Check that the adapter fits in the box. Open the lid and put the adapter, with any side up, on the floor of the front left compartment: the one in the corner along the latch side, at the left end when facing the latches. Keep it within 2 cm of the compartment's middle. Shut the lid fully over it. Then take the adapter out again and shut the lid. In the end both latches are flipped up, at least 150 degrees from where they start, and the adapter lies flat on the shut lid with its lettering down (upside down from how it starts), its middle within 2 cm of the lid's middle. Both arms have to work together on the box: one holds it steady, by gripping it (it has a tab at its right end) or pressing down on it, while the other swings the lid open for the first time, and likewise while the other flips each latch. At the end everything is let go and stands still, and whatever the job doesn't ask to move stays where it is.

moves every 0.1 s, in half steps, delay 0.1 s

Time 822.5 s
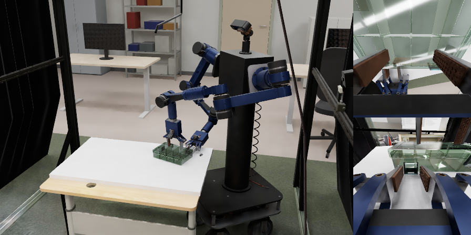C520 R515719693450529419415499552030 L498711692508599512416500555078

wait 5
R501498503
R503494503503500497500
R502494505506500496500
R503492503506500496500
R504492506508500495500
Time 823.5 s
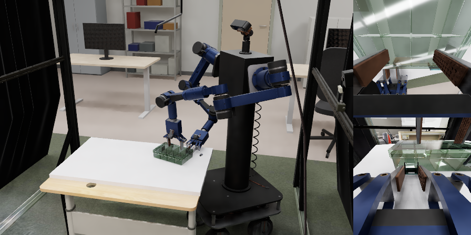C520 R516718694450533420415500553026 L498711692508599512416500554078

R504488506508500495500
R503486503509500493500
R503484503511500493500
R500484500510500495500
R499484497509500493500
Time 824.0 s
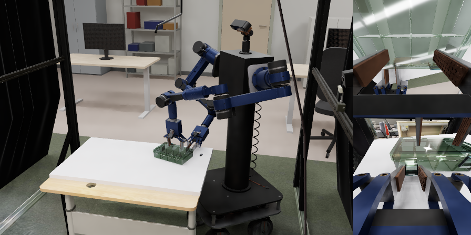C520 R517716696452543424415499553026 L498711693508599512416500554078

R499484497509500493500
R498484495508500495500
R496486492508500495500
R496486492509500493500
R496488494505500498500
